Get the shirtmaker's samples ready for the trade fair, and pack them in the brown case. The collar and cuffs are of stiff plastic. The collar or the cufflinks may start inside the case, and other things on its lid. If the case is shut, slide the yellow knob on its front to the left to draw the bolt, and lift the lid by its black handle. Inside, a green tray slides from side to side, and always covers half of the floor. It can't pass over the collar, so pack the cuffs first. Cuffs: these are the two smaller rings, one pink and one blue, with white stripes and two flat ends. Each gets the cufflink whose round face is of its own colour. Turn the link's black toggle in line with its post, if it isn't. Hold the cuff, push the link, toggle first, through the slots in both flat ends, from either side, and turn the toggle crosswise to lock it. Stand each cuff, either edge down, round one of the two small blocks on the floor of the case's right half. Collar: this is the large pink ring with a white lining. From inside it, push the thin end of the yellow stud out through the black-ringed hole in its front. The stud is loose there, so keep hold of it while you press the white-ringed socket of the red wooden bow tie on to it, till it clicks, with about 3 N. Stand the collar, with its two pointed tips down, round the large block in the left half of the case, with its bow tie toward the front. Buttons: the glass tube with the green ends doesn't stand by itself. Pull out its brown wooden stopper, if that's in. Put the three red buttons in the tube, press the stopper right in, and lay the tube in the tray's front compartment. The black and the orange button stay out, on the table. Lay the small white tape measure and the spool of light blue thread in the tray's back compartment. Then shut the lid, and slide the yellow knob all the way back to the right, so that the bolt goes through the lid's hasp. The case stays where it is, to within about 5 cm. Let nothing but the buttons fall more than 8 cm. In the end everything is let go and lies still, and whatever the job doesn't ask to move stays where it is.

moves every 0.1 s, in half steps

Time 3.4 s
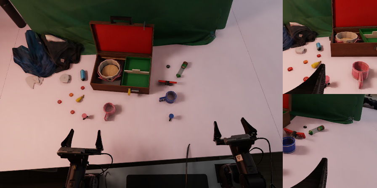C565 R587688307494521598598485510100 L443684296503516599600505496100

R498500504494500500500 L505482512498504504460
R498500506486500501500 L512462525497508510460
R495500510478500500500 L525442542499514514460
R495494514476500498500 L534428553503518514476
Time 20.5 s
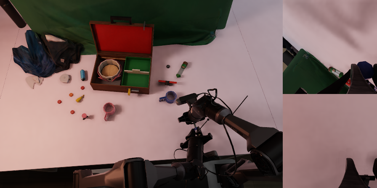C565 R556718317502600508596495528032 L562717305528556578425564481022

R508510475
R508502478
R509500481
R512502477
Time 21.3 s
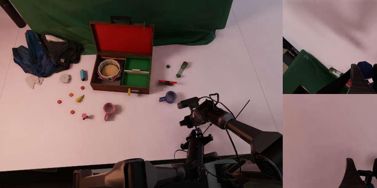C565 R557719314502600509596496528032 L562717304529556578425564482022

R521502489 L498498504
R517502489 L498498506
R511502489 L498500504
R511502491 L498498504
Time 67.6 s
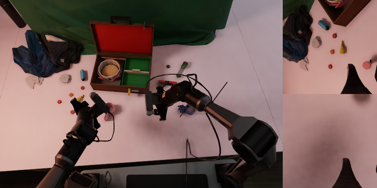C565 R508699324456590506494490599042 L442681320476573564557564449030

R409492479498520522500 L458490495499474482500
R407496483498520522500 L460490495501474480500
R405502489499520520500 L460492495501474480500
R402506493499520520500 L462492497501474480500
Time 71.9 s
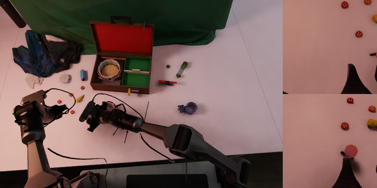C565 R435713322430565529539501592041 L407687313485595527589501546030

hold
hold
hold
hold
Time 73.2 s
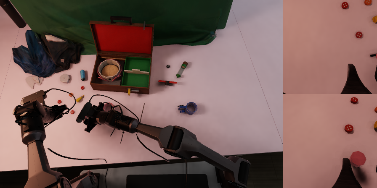C565 R429718323429564529539501592041 L407687313485595528588501547030

R490508503
R490510503
R488510505
R492508503
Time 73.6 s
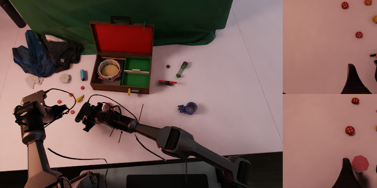C565 R427719323429564529539500592041 L407687313485595528588501547030

R496504502
hold
hold
hold
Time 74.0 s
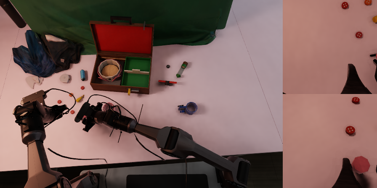C565 R427719323429564529539500592041 L407687313485595528588501547030

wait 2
R500500500500500500494
R500500498500500500494
R500500500500500500488
R500500500500500500488
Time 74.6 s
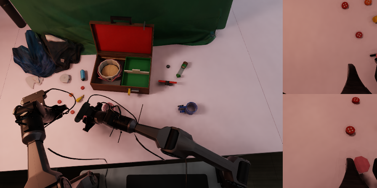C565 R427719323429564529539500592029 L407687313485595528588501547030

R500500500500500500488
R500500500500500500488
R500500500500500500488
R500500500500500500488
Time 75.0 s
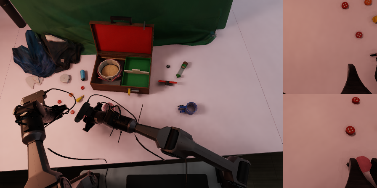C565 R427719323429564529539500592023 L407687313485595528588501547030

R500500500500500500494
R500500500500500500494
R500500500500500500494
R500500500500500500504
R502486500
R504470500
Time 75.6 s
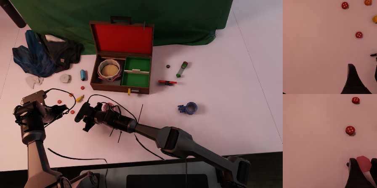C565 R427719323429565529539500592023 L407687313485595528588501547030

R523454514492504501500
R540438529484506501500
R542436531484506503500
R557448544478508502500 L512502499500502502500
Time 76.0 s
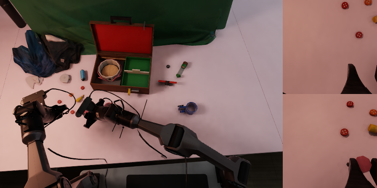C565 R432711326430566526540507591023 L408687313485595528588501547030

R569462545474510500500 L526504498502506504500
R573470543470510500500 L536504499506508506500
R573472539468512500500 L554506498509512513500
R572472533468512500500 L570508497511516517500
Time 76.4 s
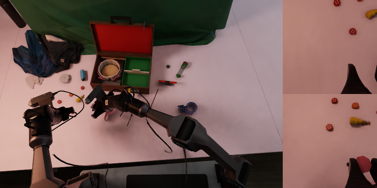C565 R442707332432570519546521586023 L415689312482594531591503542030

R570472529468512500500 L577512496511516517500
R568476523468510502500 L579514496513516517500
R567480519466510501500 L579516496513516517500
R565484517468510500500 L576516498515516517500
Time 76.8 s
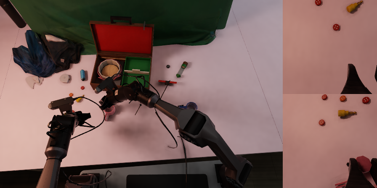C565 R453704336432573511551536578023 L429692311477590538594511532030

R561488511468510500500 L576516498515516517500
R560490504466510500500 L578518500515516517500
R558492500466512501500 L576518500515516517500
R556496496466512501500 L576520498513516517500
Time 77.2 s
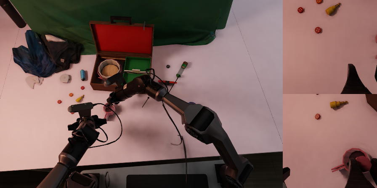C565 R462703337433574501556549567023 L443695311474584548596517522030

R555498492466512501500 L575526495511514519500
R553500490468510500500 L571530493511514519500
R551504484466510500500 L569532493511512521500
R550506480466512501500 L569532493511514521500
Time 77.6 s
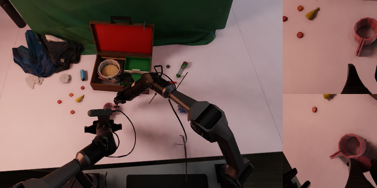C565 R470704335434574492560559554023 L457700310473579556596524513030

R546508475466512501500 L567532495511512521500
R542510473468512502500 L563530495511512519500
R536510471470510502500 L554528496511512517500
R530510472474508500500 L546522499511510515500
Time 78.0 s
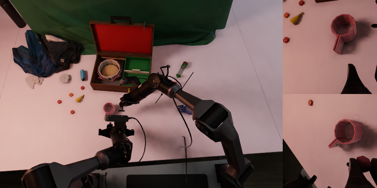C565 R476707331433573485563567540023 L468707308472574561595532506030

R526508476480508501500 L538516501511508513500
R522504480484506501500 L532510502509506511500
R515498487488504503500 L520502503507502509500
R513498489490504503500 L518500505508502507500
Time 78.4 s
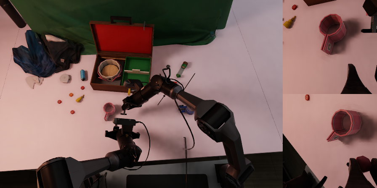C565 R478709328433571481564569533023 L473710307471571564593536502030

R513500489490504501500 L516498505508502507500
R513502487490504501500 L516498505506502506500
R513502487490502501500 L516498505506502506500
R513500487490504501500 L516500505506502506500
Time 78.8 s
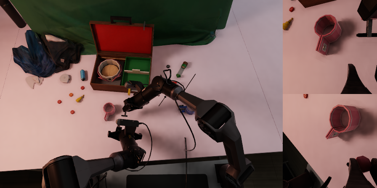C565 R479710327432571479565571528023 L476711307471570566593537501030

R513500487492504501500 L516500505508502507500
R511500489492502501500 L514498505508500507500
R508496495 L508494507506500504500
R508494499 L504492506506498502500
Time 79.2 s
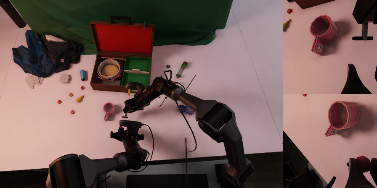C565 R480711325432570478565571526023 L478712307471569567592539500030

R508496499 L502490506506498502500
R508496499 L500490506
R506496496 L500490506
R506496496 L500490506
R506496496 L500490506
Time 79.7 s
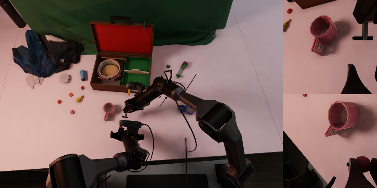C565 R480711325432570478565571526023 L478712307471568567592538501030

R506496496 L500490506
R506496496 L500494504
R506496498 L502496502
R504496498
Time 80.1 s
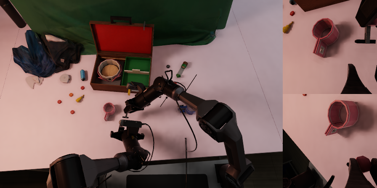C565 R480711325432570477565572525023 L478711308470567568592539502030

R502496500
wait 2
R500500500 L495516516494502498500
L490530531490502495500
L491532539490502495500
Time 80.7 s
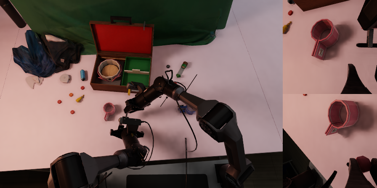C565 R480710325432569477565572525023 L477713311470569567592538502030

L493530540492504497500
L498514532494504500500
L504502526496504498500
L508494523
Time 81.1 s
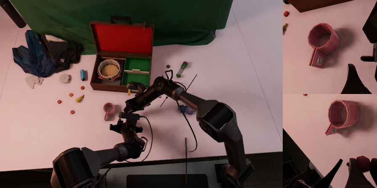C565 R480710325432569477565572525023 L476715316471570565593538501030

L508494523
L508494523
L506492523
R498502494 L505492516
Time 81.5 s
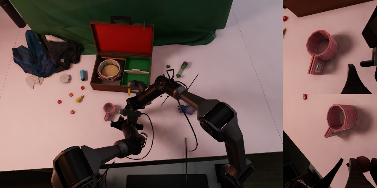C565 R481710327431569479565572524023 L477714319472571565592538499030

R497504490 L503494514
R497504488 L505492514
R497504488 L505494512
R497504488 L505494510
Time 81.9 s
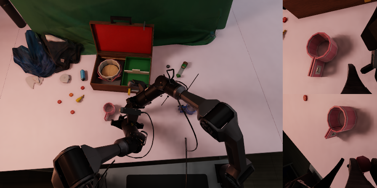C565 R481710328431569479565572524023 L477714320471571564592538499030

R497506488 L503494508
R497506488 L502496506
R497506488 L508498505
R497506486 L512502503
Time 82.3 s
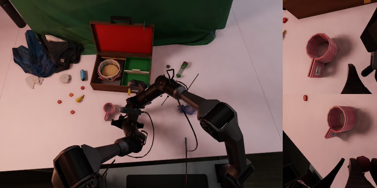C565 R481710327431569479565572524023 L477714320471571565592538499030

R497506488 L516504501
R499504490 L510502501
R500504498 L506502500
R502506502
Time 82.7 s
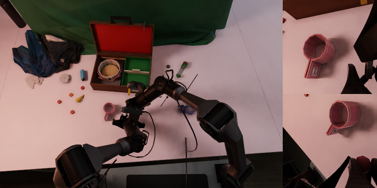C565 R480710325431569477564572525023 L479714321472571565593537499030

R502506502
R502506504
R502504504
R502504504
R502504504
R502504504
R502506504
R502504504
R502504504
R500504502
R500504502
R502504502
R502504504
R502504504
R500504504
R500504502
R500504502
R502504504
R502504504
R502504504
R500504502
R500504502
R500504502 L500500500500500500494
R502504504 L500500500500500500494
R502504504 L500500500500500500488
R500504502 L500500500500500500488
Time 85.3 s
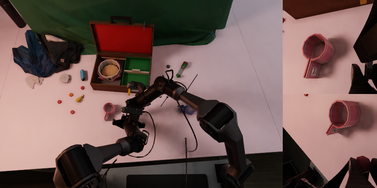C565 R480710325431569477564572525023 L479714321472571565593537499018

R500504502 L500500500500500500489
R500504502 L500500500500500500491
R500504502 L498500500500500502493
R500504502 L498500500500500502495
